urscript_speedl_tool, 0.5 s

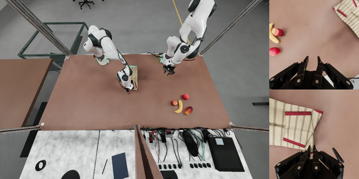R -102 1018 375, -1 100 0, 23 0 -97, 12. L 393 797 506, 0 100 0, -72 0 69, 39. Camera 1040, 0 94 35, 100 0 0

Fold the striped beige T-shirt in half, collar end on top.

speedl(in_tool([0.004, -0.062, -0.164, -0.11, -0.27, 0.15]), a=5) # right
rq_move(254) # right
speedl(in_tool([0.000, 0.000, 0.000, 0.00, 0.00, 0.00]), a=5) # left
rq_move(147) # left
